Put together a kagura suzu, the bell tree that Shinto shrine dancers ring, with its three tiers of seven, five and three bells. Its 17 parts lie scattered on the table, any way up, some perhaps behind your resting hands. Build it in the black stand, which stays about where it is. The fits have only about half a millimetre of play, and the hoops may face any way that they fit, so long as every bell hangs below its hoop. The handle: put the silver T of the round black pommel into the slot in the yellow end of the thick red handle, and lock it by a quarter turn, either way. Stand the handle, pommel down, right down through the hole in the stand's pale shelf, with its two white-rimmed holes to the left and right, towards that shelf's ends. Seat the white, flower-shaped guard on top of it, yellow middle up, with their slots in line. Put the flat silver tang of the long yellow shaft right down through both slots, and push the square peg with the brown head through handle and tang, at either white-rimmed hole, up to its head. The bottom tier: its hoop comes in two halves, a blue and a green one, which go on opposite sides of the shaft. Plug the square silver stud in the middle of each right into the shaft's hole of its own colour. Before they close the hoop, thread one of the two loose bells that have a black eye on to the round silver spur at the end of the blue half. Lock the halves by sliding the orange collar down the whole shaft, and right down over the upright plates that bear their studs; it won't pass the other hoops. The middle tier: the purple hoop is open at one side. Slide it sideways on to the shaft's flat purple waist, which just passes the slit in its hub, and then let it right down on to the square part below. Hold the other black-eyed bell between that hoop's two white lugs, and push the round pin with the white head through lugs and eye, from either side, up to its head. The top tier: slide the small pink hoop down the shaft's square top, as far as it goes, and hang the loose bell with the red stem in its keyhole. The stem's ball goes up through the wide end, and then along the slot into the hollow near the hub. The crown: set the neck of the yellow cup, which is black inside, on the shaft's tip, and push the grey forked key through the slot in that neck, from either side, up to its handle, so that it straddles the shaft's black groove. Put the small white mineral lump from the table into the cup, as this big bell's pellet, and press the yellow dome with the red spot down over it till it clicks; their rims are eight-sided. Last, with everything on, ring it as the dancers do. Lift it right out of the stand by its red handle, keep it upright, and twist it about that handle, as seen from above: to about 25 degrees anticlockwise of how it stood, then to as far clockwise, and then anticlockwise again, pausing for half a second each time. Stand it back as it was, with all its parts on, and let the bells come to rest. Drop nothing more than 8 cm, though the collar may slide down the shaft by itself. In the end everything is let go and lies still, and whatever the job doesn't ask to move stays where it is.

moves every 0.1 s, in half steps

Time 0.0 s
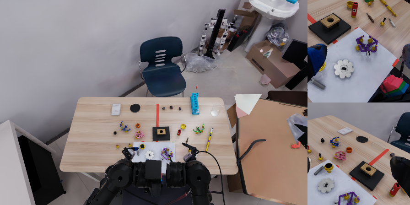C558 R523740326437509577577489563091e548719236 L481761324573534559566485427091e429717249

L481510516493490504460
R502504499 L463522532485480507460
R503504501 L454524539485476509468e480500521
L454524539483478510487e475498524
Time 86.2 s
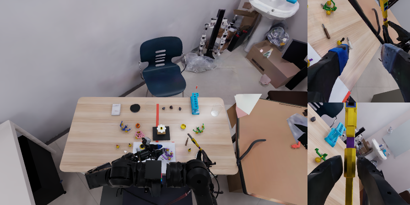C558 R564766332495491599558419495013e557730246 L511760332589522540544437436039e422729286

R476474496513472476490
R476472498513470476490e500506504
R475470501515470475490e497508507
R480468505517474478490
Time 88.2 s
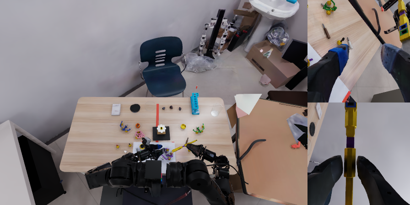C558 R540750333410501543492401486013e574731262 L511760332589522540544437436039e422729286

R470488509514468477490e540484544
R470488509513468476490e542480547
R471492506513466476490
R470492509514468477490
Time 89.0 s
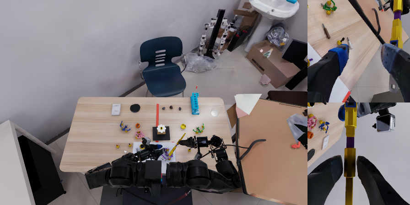C558 R529750336404529504471412463013e584727281 L511760332589522540544437436039e422729286

R471498510516468476490
R470498513514470477490
R469498514514470477490e500488563
R469500514514470477490e500484566
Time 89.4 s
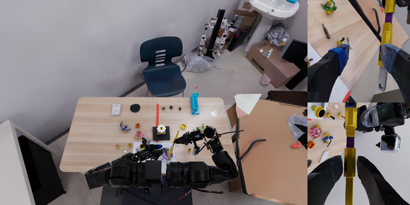C558 R524751337412546487466421449013e583727292 L511760332589522540544437436039e422729286

R473506514515470475490
R474506515516470476490
R469504514514472480490
R474504515511478484490e488482554
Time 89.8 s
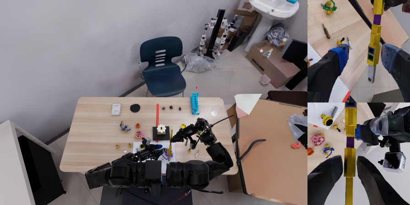C558 R520753340425561476465432435013e580726303 L511760332589522540544437436039e422729286

R479502512508482486490e496474544
R492502507505488490490
R494502506505490492490
R490504506507490491490
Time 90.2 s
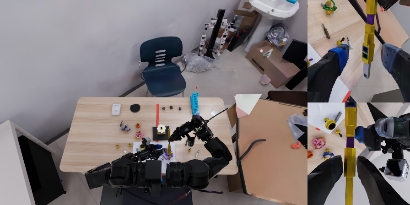C558 R518754341432568473466437430013e579723309 L511760332589522540544437436039e422729286

R485504507507488491490e495480531
R485504507505486490490e496472533
R491504508505488490490
R497500507504494495490
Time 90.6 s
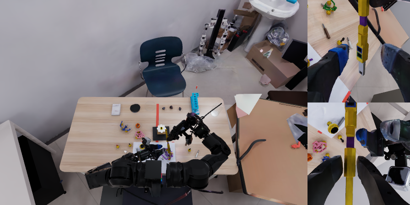C558 R516755342438573470467442426013e578720313 L511760332589522540544437436039e422729286

R495498503
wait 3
L500502500
hold
L501502502
L507504503
L512504504
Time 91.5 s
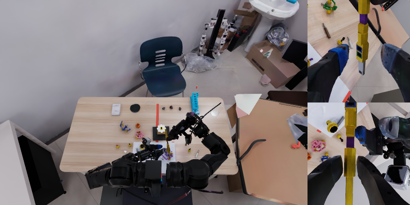C558 R515755342438573470468442425013e577720314 L512761332589522540544437436039e422730286

L520504509501500497500
L522506513
L521506511
L513504506
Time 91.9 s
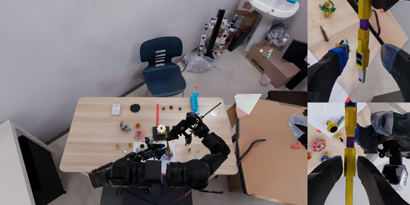C558 R515755342438573470468442425013e577720314 L515762334589521540544436436039e425733287

L510502505
L511502507
L514502508
L514504508
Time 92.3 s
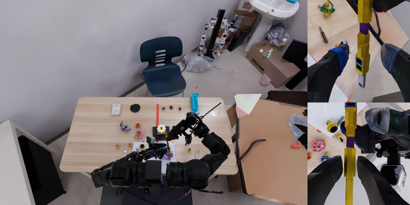C558 R515755342438573470468442425013e577720314 L518762335589521540544436436039e427735288

L514504508
L509502507500500500462
L502500503500500500462
L501500502500500500476
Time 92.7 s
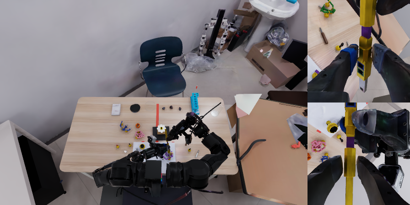C558 R515755342438573470468442425013e577720314 L519763336589521540544437436017e428736288

L501498502500500500485
L501498502500500500485
L503498501500500500485
R500500500500500500514
R500500500500500500512
R500500500500500500510
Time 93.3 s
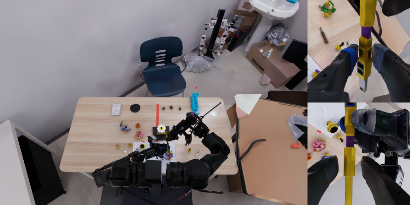C558 R515755342439573470468442425023e577720314 L519763336589522540544437436017e428736288

hold
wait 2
R512486504
R523472512
R531464516
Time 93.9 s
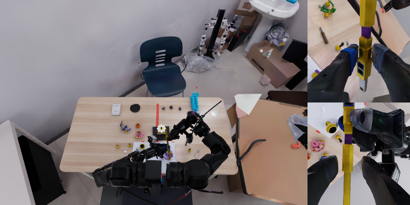C558 R517752343439572469469441425023e578719315 L519763336589521540544437436016e428736289

R536464521e523458503
R524480513
R513496506
R504500500
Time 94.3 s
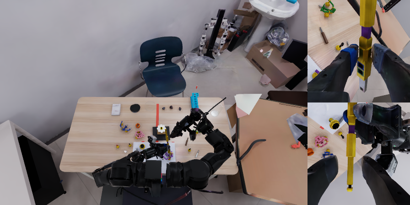C558 R520749345439573470468442425023e580714315 L519763336589521540544437436016e428736289

R504500500
R504500500
hold
hold
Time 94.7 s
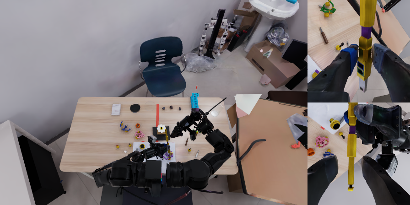C558 R521749345439573470468442425023e580714315 L519763336589521540544437436016e428736289

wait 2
L495498515505496501490
L491496528512494504490
L490494534515492505490
Re508476502 L489494537515492505490
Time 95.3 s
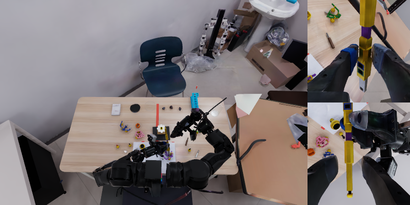C558 R521749345439573470468442425023e580714315 L518763340587521544548442434016e429736290

Re511470503 L487494548521490508490
R504500502 L483492561529486510490
L482488571533484513490
L480490572533482513490
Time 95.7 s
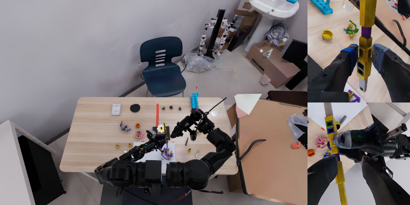C558 R521749345440574470468442425023e581711316 L516761351581518555557461428016e431737293

Re505480501 L480488575534482514490
Re505478501 L481492574533484515490
R504502502 L480488575533484513490
L480490575533482513490
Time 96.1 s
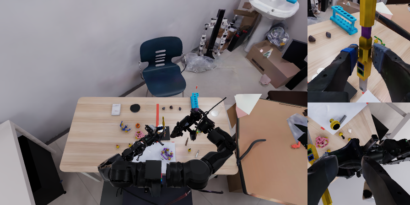C558 R521748345440574470468443425023e582709316 L512760366573511567568484428016e434739297

L479494573533482513490e530512519
L481496570533484513490
L485502544519490508490
L491504520508496505490
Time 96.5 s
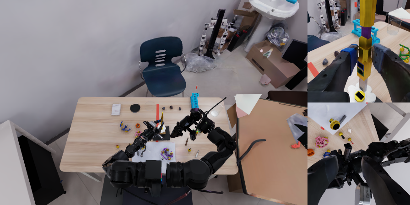C558 R521749345439573470468442425023e582709316 L510760377567504574574501433016e439741301

L496502505
L498502501
L500518500
L500534500
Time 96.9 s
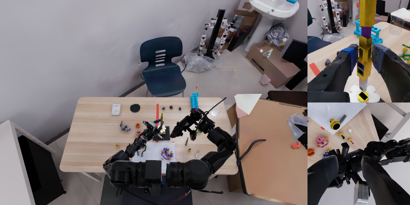C558 R521749345439573470468442425023e582708316 L509761377566503575575502434016e440741301

R509488504501502502500 L499530498
R518476510 L499514498
R518490510498508501540
R509506507495514503540
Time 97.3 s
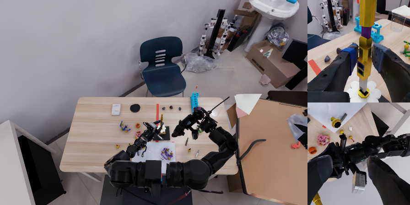C558 R523746347437572471466442426046e583707315 L509764377566504575575502434016e441741301

R507524503491526508540
R508536502487534510524
R511544498484536508512
R508544498482534509500
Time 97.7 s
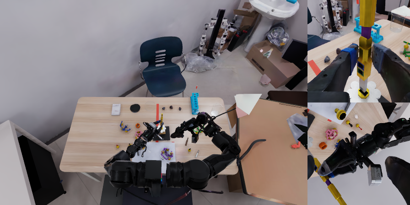C558 R524752348426565482456434439079e586709310 L509764377566503575575502434016e441741301

R506544499483534510500
R509546499485536509500
R511548498485538509500
R510548497482536509500
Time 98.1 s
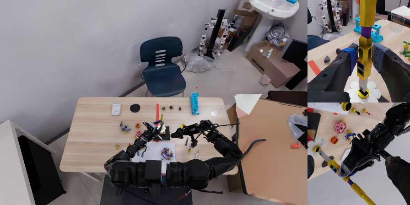C558 R525759350419558497449426457079e587711305 L509764377566503575575502434016e441741301

R507546496482536509500e503524470
R509546499483536510500e501524471
R507544500486536511500
R509546499485536509500
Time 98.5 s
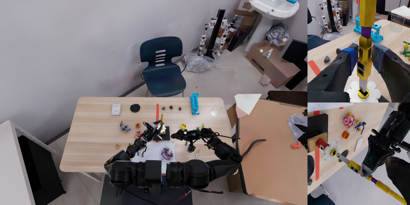C558 R526767350415552512447418478079e588715300 L509764377566503575575502434016e441741301

R506546499483536510500
R508548498483536510500
R505548497483536510500
R505546497483534510500
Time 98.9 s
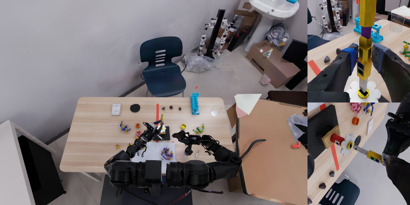C558 R528774352417547530451413500079e588717297 L509764377566503575575502434016e441741301

R499530494490520506500
R499528494491518505500
R499526498491522508500
R495528496489520509500
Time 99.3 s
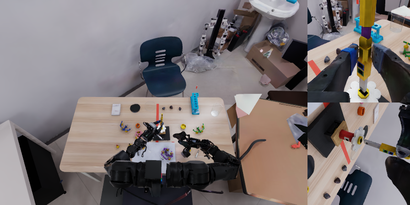C558 R529779353420545540456411512079e587719295 L509764377566503575575502434016e441741301

R495518496493510504500
R495516496495508503500
R497516499493512504500
R496520498492514507500
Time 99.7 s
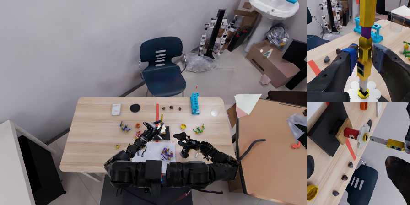C558 R529781353423544545459411518079e586721294 L509764377566503575575502434016e441741301

R497520495494514506500
R497520495493514504500
R495512496493508504500
R492506495
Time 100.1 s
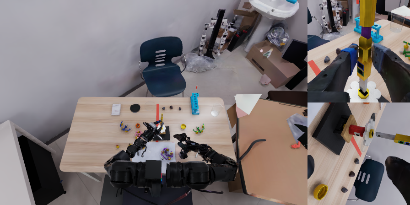C558 R529784353425544550463410524079e586722294 L509764377566503575575502434016e441741301

R494506494
R492504495
R492504495
R492504495
R495502496
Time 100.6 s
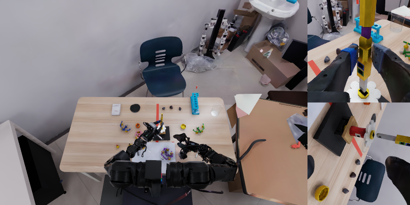C558 R529784353425544550463410525079e585723294 L509764377566503575575502434016e441742301

hold
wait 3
L501504497
L501506495499502498490
L502508496
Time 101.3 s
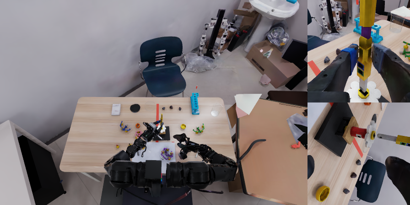C558 R529785352425545549463410525079e585723294 L509764377567503575574502433016e441742301

L503508498
L503510501
L501510502
L501510502
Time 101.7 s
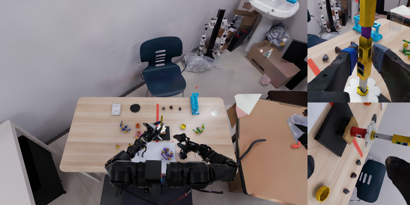C558 R529785352425545549463411525079e585723294 L509766377567503574574502433016e442742301

L503508501
L503504501
hold
hold
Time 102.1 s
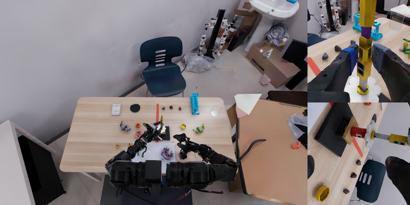C558 R529785352425545549463411525079e585723294 L509767377567503574574501433016e442742301

hold
L502504503
L502508503499500503490
L502510503497500502490
L502510503495500503490
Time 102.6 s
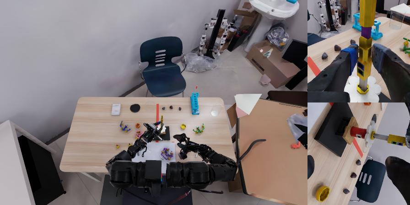C558 R529785352425545549463410525079e585723294 L510769377567504574574502433016e443742302

L500506504
hold
hold
hold
hold
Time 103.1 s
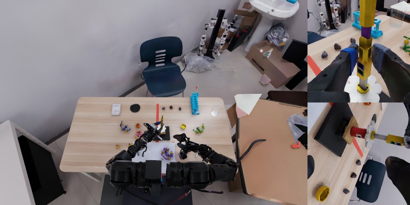C558 R529784352425545549463410525079e585723294 L510769378567505574574502433016e443742302

hold
hold
L500510500
L500518500502500499490
L500524500
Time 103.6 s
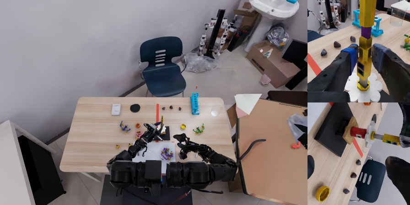C558 R529784352425545549463410525079e585723294 L510772378567506574574501433016e444743303

L500520500
L500514500
L500512500
L500512500
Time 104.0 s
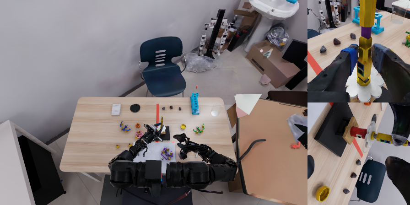C558 R529784352425545549463410525079e585723294 L510775378567505574574501433016e446743303

L502514499
L502510499
L500506500
L499506498
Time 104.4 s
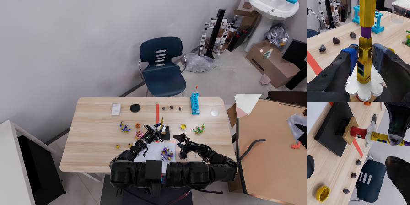C558 R529784352425545549463410525079e585723294 L510776378567505574574501433016e448743304

L499506498
L499506498
L499504498
L499504498
L499504498
L499504498
L499504498
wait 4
L500502500498500501514
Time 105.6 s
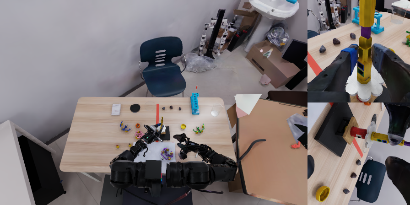C558 R529784352425545549463410525079e585723294 L510776378567504574574501433017e448743304

L500500500
L502498499500500500520
L503492501502500496510
L501494502502500499505
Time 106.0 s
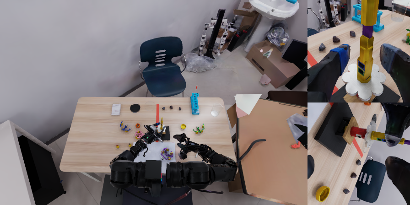C558 R529784352425545549463410525079e585723294 L510777378567506574574501433036e448743304

L500494500
L500494500
L501496502
L501496502
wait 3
R504502500494514506460 L483498483
R509504499487526510460 L462498464499498498500
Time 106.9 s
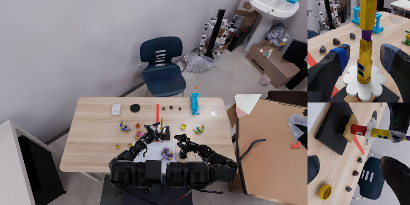C558 R529785353427544553467410530057e585723293 L508776376567505574574502433036e446743303

R510506497483532510467 L463504466499498498540
R510504497483532510486 L479498480501500497540
R512504497483534510500 L475484497504502495530
R515504498483534510500 L464474503507504496511
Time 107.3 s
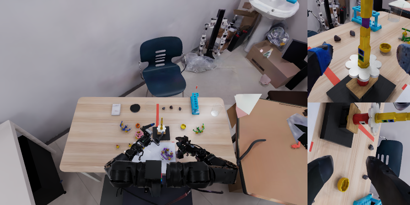C558 R530786353437545563485413547034e586723290 L503775372568503573573502432078e441742299

R515504498483532510500 L470486504
R516504500483532510500 L489492502
R515504498483534510500 L502496499
R512504497484534512500
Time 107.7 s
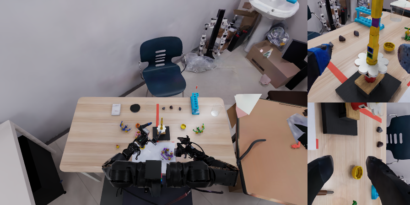C558 R533786353450549571504419559034e586724288 L500774373568503573573504432080e438741299

R511504498482532513500
R512502500484534512500
R510500501484534512500
R506502499482532513500
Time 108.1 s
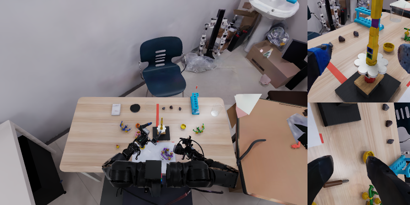C558 R536787353463555575526428565034e585725286 L500774373569502573573503431080e438741299

R509502499484532512500e491514482
R509502499484534512500e489516481
R508504498482534513500
R508504498482534513500
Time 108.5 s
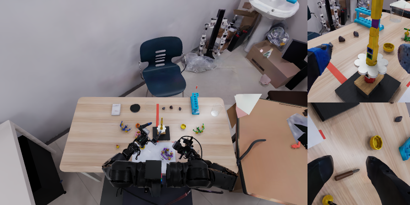C558 R538788354477562575547440564034e584727283 L500774373568502573573503431080e438741299

R509502499485534514500
R507500500485534514500
R510502501484534512500
R509500504484534512500
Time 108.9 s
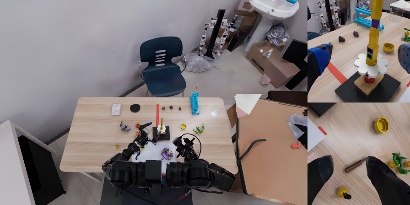C558 R540790353489570571566453558034e582730283 L500774373568502573573503431080e438741299

R510498505487534513500
R510496508488534512500
R511498507486534511500
R510500505485534514500
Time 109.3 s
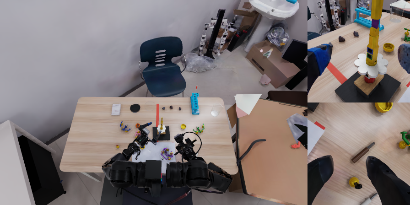C558 R542791353499578563582465545034e579733283 L500774373568502573573503431080e438741299

R510496508487536513500
R511498507486536511500e476522503
R509500507485534514500e474522504
R512502504485536514500
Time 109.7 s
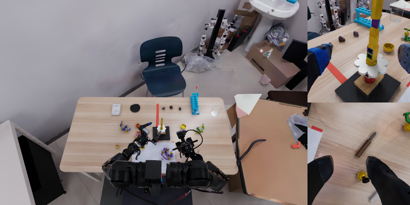C558 R544791353505585553594477527034e575737284 L500774373568502573573503431080e438741299

R515504502483536510500
R515502505484536512500
R513502506484536512500
R515502505484536512500e468522510
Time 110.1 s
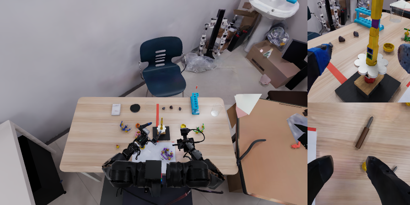C558 R546792353509591541599486509034e572739286 L500774373568502573573503431080e438741299

R510502505484536512500e464522510
R511504503484536512500
R513504502484536512500
R516502507486536511500
